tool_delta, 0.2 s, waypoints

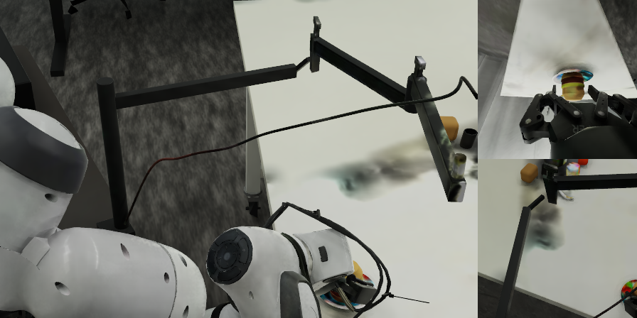R 176 771 835, 55 62 56, -71 -1 70, 79. Camera 1614, 0 55 84, 100 0 0

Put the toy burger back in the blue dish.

R496501444500500500507
